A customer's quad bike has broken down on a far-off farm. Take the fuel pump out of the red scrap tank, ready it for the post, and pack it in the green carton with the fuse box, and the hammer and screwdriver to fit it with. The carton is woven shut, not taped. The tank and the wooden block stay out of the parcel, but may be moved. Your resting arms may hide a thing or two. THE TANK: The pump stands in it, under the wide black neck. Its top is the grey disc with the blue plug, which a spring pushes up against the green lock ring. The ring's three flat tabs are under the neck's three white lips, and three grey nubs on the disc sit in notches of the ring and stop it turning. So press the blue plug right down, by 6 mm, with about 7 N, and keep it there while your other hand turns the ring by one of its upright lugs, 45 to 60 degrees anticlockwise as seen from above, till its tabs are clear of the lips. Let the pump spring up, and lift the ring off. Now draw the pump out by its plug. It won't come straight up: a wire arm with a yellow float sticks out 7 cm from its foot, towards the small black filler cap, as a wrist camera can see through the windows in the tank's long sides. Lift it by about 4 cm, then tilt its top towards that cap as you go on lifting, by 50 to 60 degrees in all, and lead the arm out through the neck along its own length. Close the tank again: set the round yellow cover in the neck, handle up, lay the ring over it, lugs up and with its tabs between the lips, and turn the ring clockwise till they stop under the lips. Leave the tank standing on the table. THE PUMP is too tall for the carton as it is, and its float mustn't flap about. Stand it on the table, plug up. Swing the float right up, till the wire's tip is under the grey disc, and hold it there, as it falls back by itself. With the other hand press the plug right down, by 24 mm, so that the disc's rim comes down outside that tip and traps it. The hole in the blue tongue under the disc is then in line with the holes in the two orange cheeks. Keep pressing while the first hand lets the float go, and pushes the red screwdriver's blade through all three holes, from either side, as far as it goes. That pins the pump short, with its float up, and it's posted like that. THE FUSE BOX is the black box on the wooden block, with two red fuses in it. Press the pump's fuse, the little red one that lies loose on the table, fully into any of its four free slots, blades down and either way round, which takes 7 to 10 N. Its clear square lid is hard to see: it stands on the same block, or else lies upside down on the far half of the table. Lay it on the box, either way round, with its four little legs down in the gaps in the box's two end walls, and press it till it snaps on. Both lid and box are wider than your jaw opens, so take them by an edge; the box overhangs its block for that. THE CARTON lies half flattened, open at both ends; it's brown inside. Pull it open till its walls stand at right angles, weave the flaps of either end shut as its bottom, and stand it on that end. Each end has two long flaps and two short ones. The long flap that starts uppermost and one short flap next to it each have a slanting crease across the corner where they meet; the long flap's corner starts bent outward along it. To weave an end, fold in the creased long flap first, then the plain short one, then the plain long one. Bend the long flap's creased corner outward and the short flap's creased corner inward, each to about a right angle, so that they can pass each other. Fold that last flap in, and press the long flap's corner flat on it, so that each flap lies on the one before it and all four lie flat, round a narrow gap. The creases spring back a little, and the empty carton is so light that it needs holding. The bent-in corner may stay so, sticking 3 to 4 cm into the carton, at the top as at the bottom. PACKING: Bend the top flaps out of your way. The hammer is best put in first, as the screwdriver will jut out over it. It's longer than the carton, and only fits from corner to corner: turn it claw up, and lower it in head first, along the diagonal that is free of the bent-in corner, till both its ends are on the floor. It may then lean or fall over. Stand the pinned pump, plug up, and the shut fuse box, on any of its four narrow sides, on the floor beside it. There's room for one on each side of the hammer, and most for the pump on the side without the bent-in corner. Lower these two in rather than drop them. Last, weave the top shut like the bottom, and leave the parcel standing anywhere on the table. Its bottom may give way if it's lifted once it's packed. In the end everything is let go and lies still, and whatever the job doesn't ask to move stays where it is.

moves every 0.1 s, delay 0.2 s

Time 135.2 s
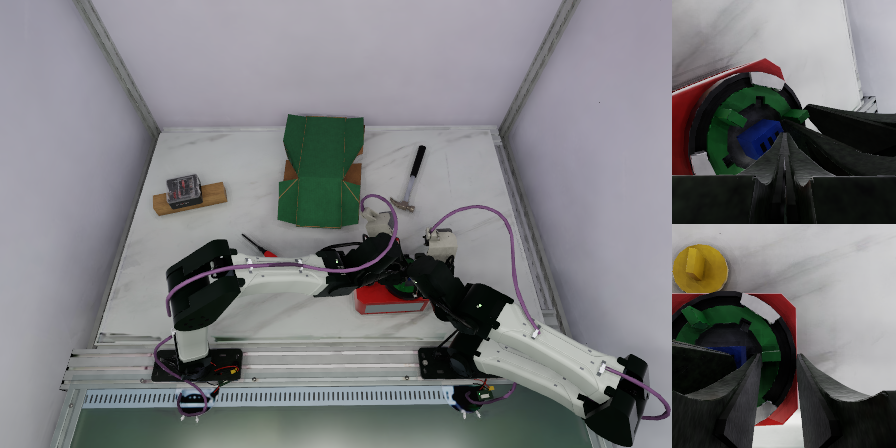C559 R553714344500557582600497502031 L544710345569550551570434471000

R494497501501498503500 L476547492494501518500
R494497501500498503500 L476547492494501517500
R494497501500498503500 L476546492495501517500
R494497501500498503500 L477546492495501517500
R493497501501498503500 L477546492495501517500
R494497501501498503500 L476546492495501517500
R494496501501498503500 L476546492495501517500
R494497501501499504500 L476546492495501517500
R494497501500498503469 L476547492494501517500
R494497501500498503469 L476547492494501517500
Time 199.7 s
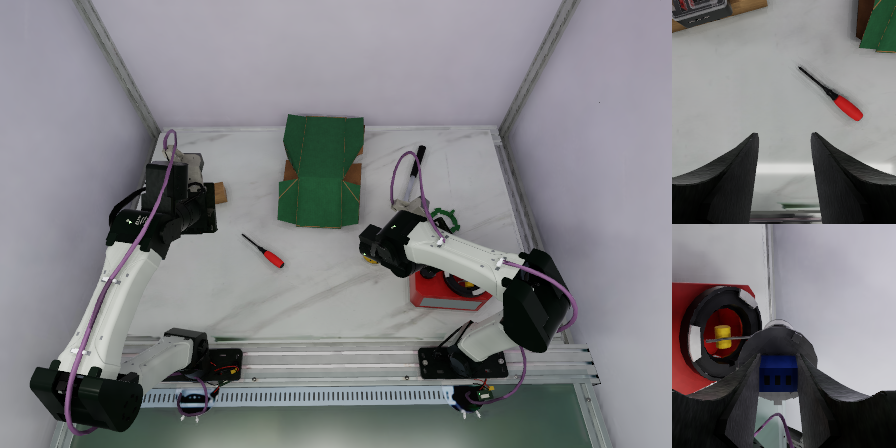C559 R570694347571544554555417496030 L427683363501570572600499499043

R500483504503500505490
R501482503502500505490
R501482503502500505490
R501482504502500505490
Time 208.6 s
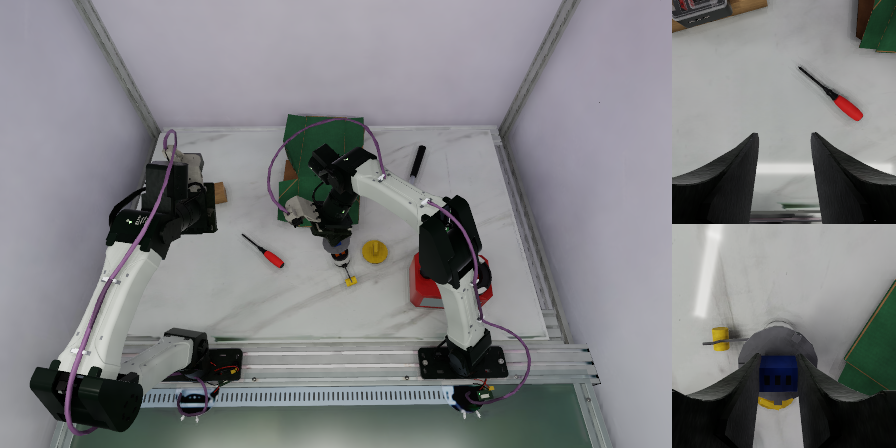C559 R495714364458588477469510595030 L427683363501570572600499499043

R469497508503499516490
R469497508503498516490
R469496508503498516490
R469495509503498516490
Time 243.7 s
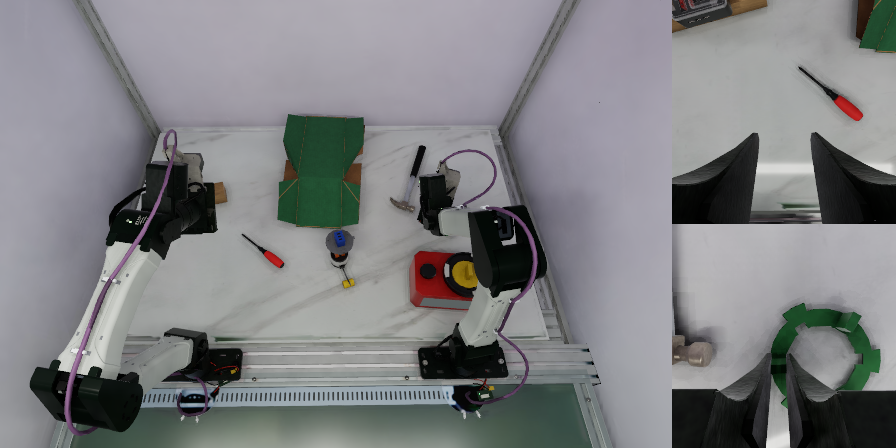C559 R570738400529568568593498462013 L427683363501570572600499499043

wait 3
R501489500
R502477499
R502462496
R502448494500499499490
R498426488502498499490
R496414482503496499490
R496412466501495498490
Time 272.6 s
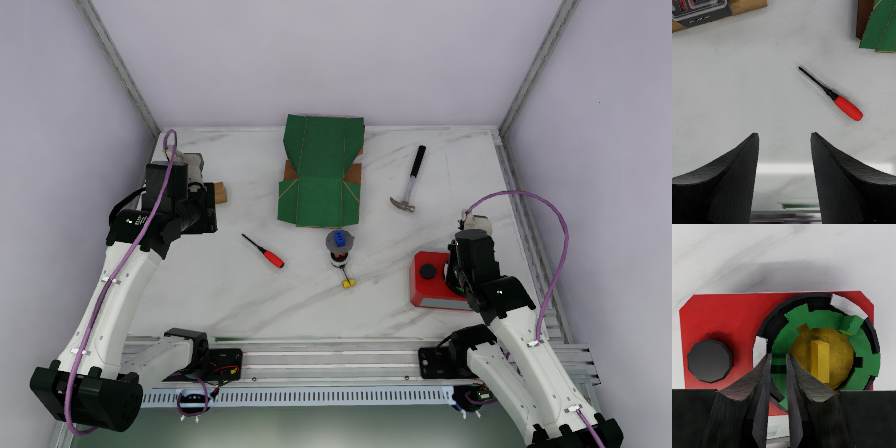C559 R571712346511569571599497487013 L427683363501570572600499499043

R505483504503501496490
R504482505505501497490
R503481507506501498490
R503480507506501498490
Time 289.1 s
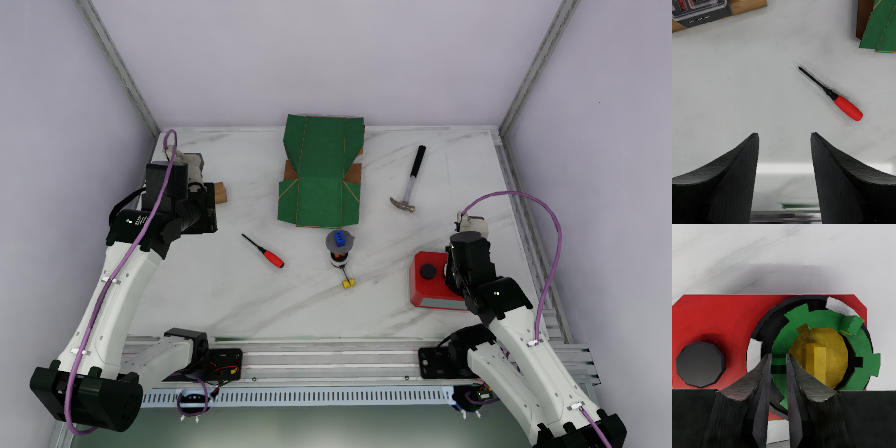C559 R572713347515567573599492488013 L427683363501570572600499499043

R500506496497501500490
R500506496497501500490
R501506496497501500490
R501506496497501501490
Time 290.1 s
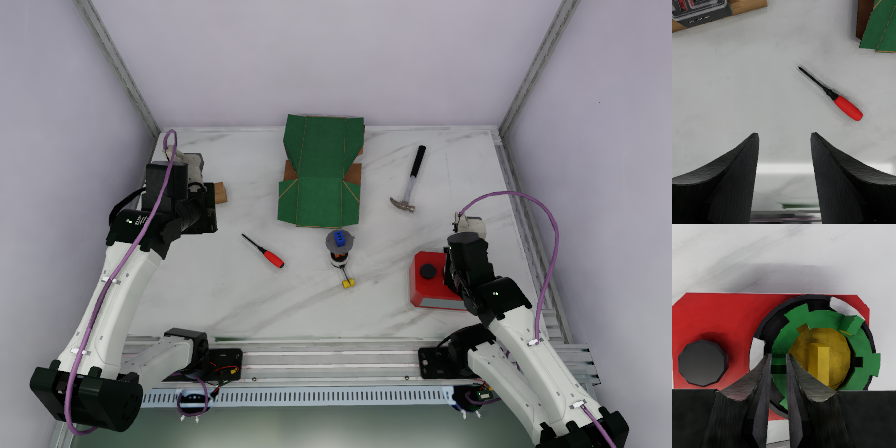C559 R571713347515567573599490489013 L427683363501570572600499499043

R491506498497502503490
R491505498498501504490
R491505498498501504490
R492506496496500507490
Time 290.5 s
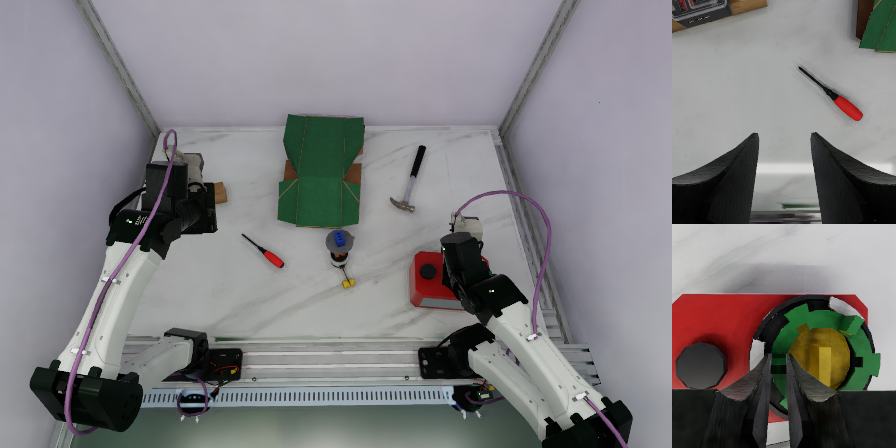C559 R571714347519566573598487487013 L427683363501570572600499499043

R493508495495499509490
R493509493494499511490
R492511492494498513490
R492513489492497512490
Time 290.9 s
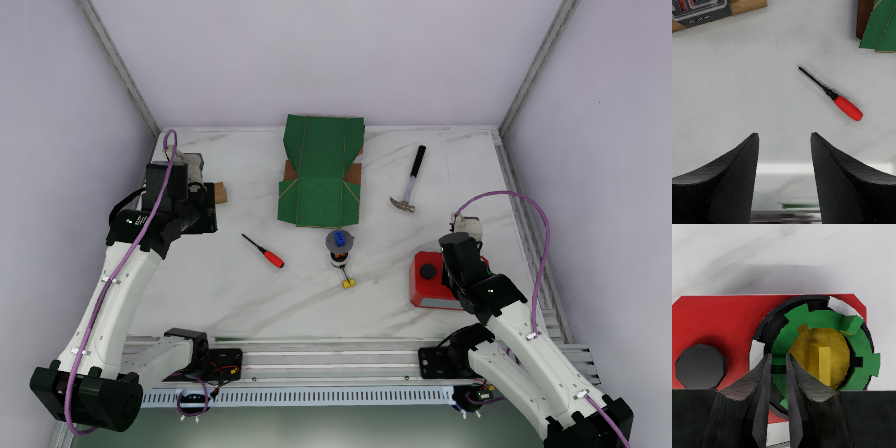C559 R571714347519566573598488485013 L427683363501570572600499499043

R492515487491496511490
R492516486491495508490
R492516487491495506490
R492516487491495504490
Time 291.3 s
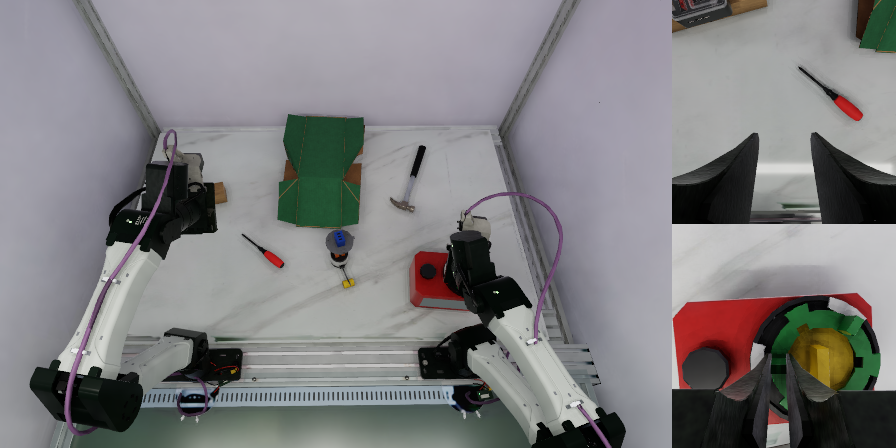C559 R571713348515567573599497483013 L427683363501570572600499499043

R492516487491495504490
R492516487491495504490
R492516487491495504490
R492516487491496504490
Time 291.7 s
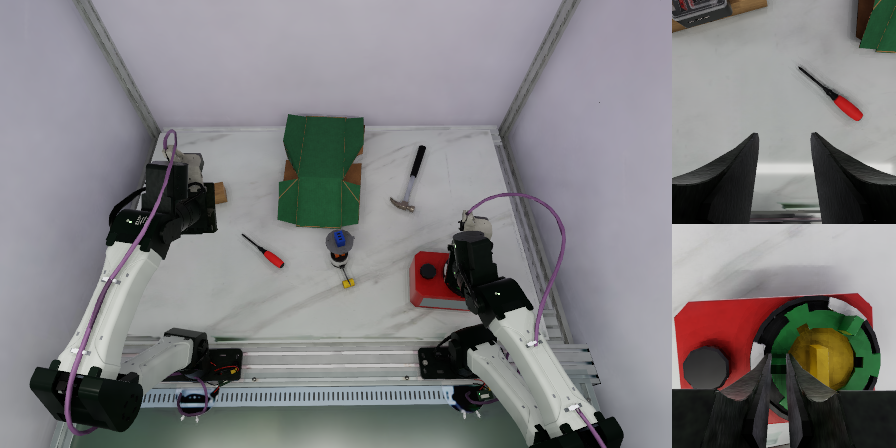C559 R571713347514567573599498484013 L427683363501570572600499499043

R492516487491496504490
R492516487491496504490
R492516487491496504490
R492516487491496504490
R492516487491496504490
R492516487491496504490
R493514489492496504490
R494511490492496504490
R494509491493496504490
R495507492494496503490
R495504493495497502490
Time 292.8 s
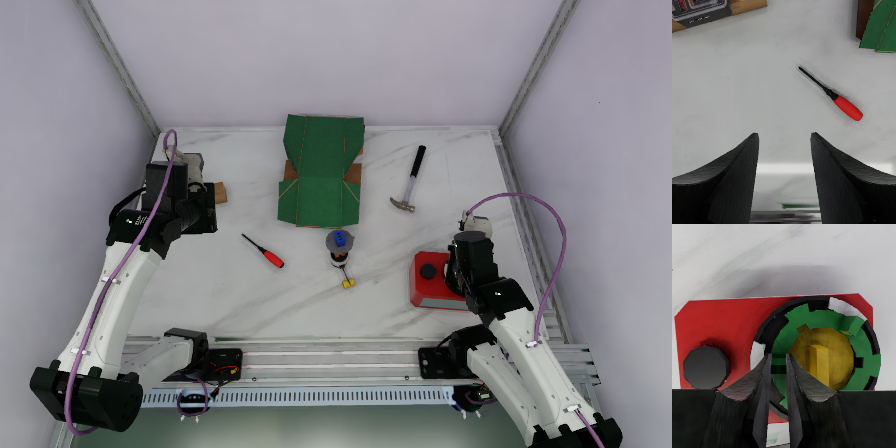C559 R571713347513567573599498484013 L427683363501570572600499499043

R496502494496497502490
R497500495497497502490
R497498496498497502490
R497496497498497502490
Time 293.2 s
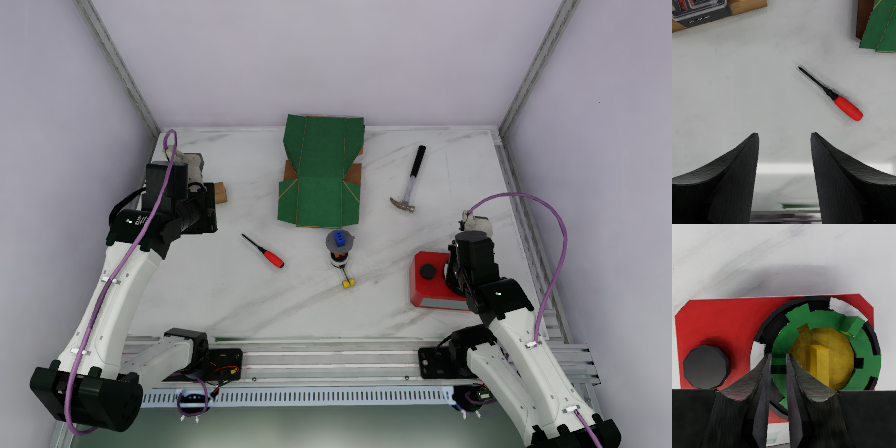C559 R571713347512567573599498485013 L427683363501570572600499499043

R496496498498498501490
R494496498
R493496499
R494495499
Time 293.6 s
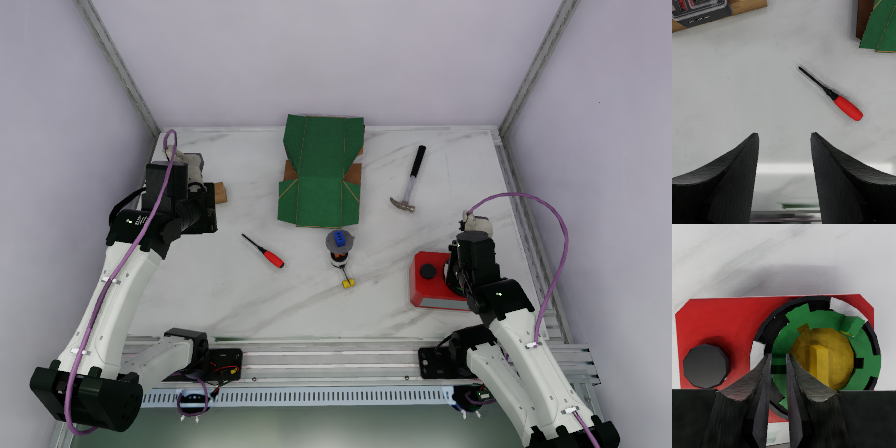C559 R571713347511567573599499486013 L427683363501570572600499499043

R495495499
R496495499
R496495499499500503490
R496495499499500503490
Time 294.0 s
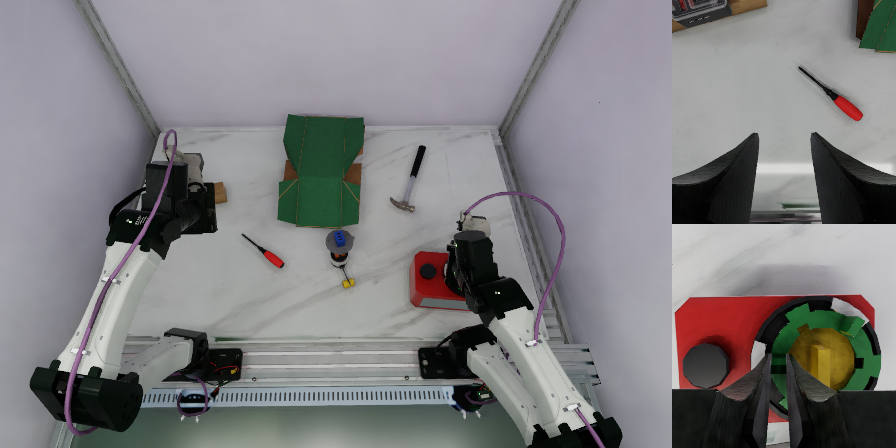C559 R571713347512568573599497487013 L427683363501570572600499499043

R495495499499500503490
R495495499499500503490
R496495499499500503490
R496495499499500503490
R495495499499500503490
R495495499499500503490
R496495499499500503490
R496495499499500503490
R496495499499500503490
R495495499499500503490
R495495499499500503490
R496495499499500503490
R496495499500500503490
R496495499500500503490
R496495499500500503490
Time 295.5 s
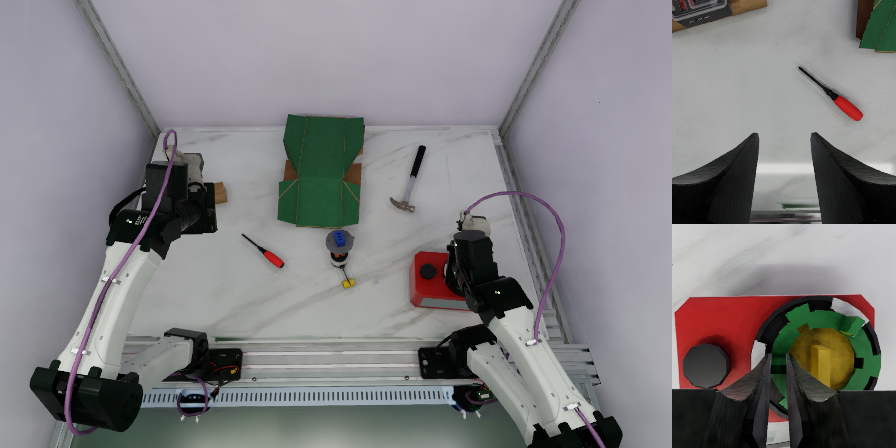C559 R571713347512568573599497487013 L427683363501570572600499499043

R496495499500500503490
R496495499500500503490
R496495499
R496495500
R496495500
R497495501
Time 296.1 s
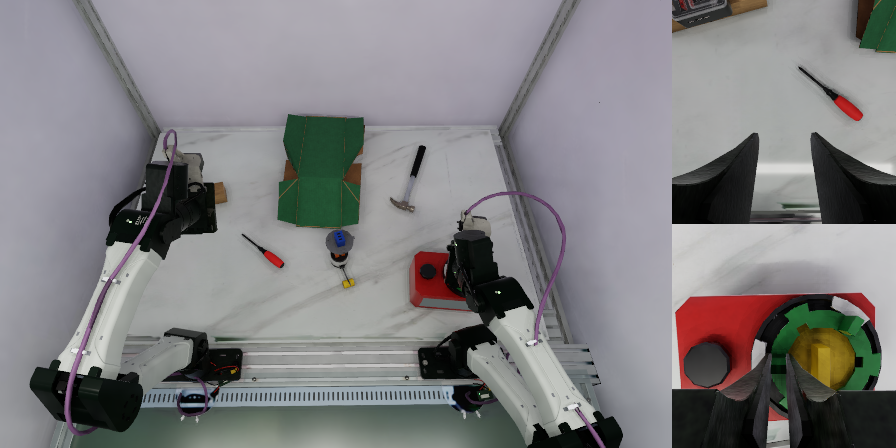C559 R571713347512568572599498486013 L427683363501570572600499499043

R497496501
R497496501
R497496501
R498499500499502502490
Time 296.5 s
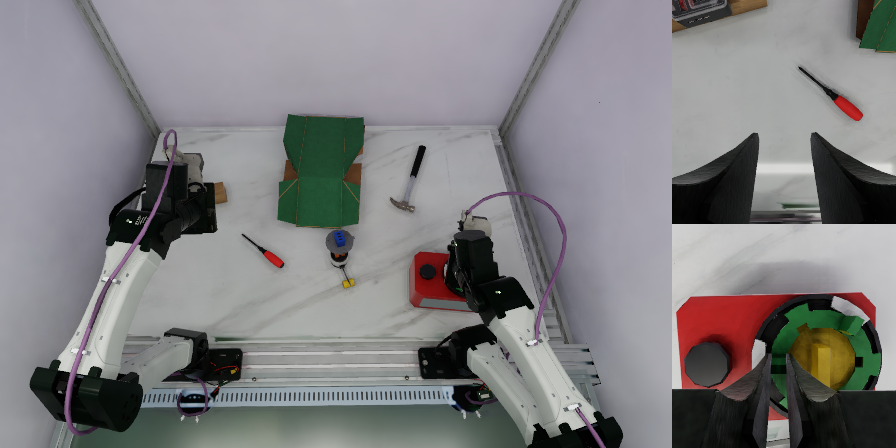C559 R571713347512569572599498485013 L427683363501570572600499499043

R500503499498506503490
R500503499498506503490
R501504500498509503490
R501505500498511502490
R502505502499515502490
R503505503499517502490
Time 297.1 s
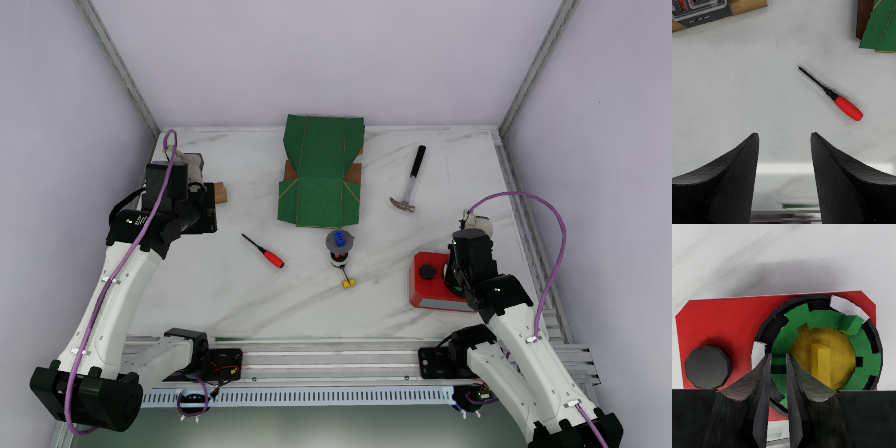C559 R571713347514570570598500481013 L427683363501570572600499499043

R504505503500519501490
R505505504500520501490
R506506504500521501490
R507506504500522501490
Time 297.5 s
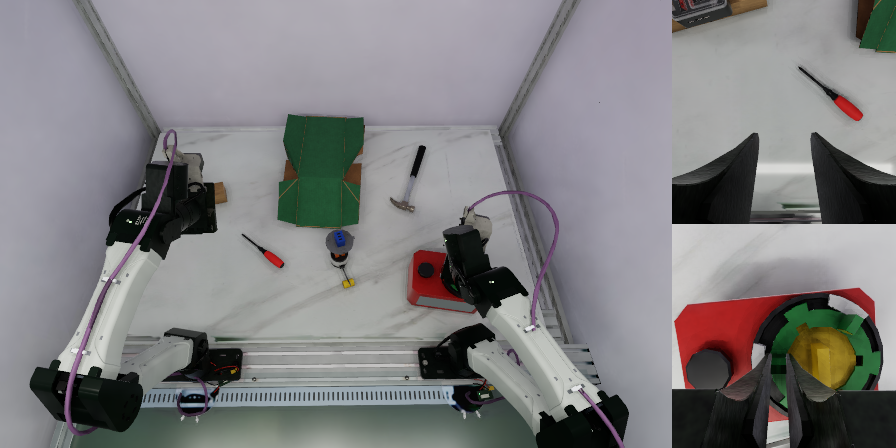C559 R570713348520571568596500471013 L427683363501570572600499499043

R508506504501522500490
R509507504501522500490
R508506502501516499490
R507506500500511499490
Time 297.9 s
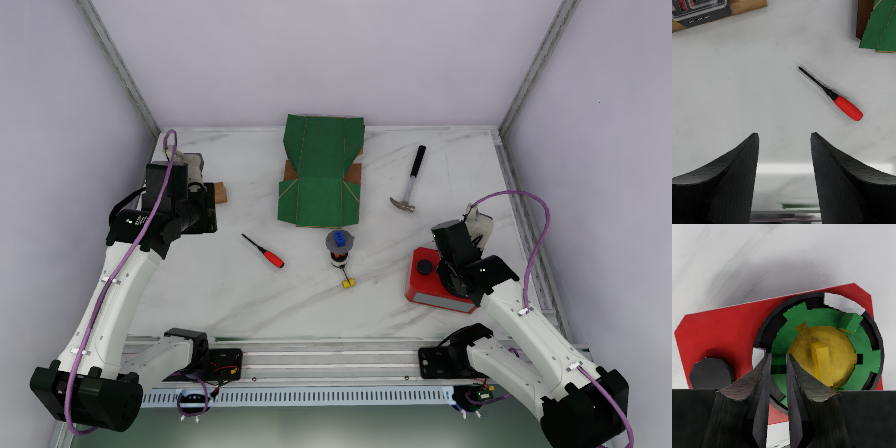C559 R570713349530571563590501456013 L427683363501570572600499499043

R506506499500507499490
R505506499500505498490
R505506498499503498490
R505506498499502498490
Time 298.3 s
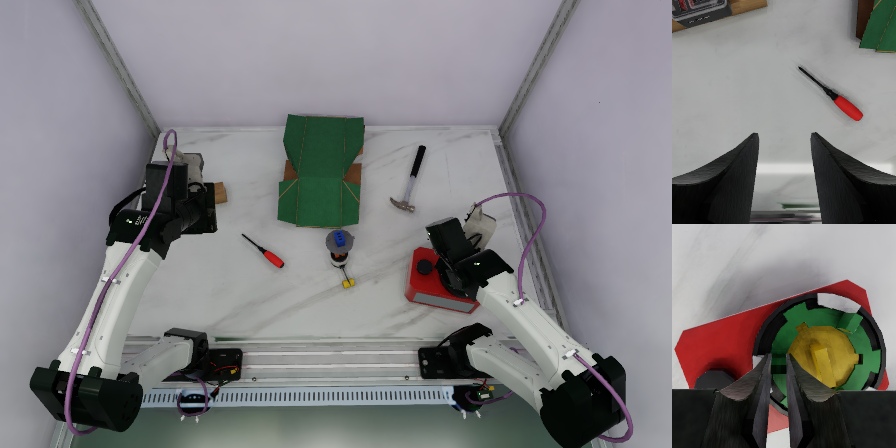C559 R571713350535571561585503448013 L427683363501570572600499499043

R505505498499501498490
R505506498499501497490
R505506498498501497490
R503508496497507497490
R502509495496512498490
R502508495497516498490
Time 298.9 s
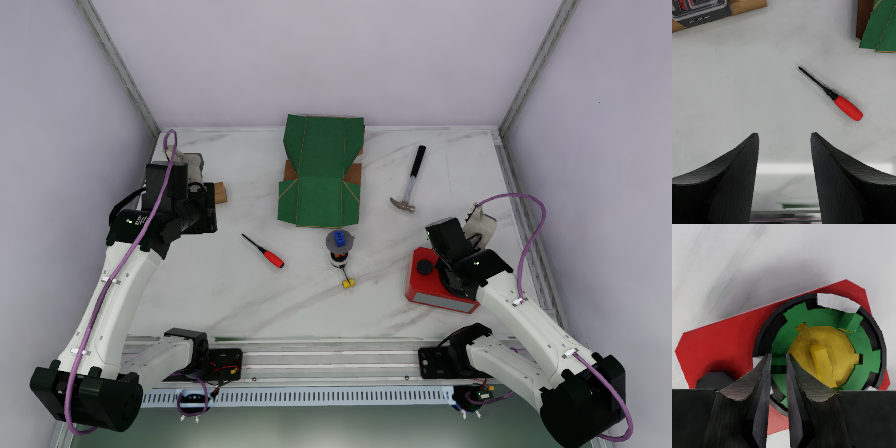C559 R571714350536571561585503447013 L427683363501570572600499499043

R502508496497518499490
R503507497499519500490
R503508497499519501490
R505507499500520501490
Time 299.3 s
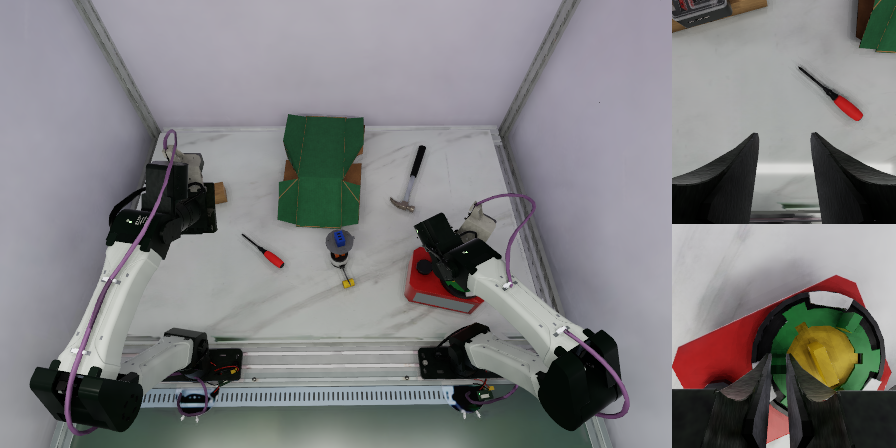C559 R571714350546571554577499436013 L427683363501570572600499499043

R507507499500521501490
R507506500500521501490
R508505500501521500490
R507505501501521500490
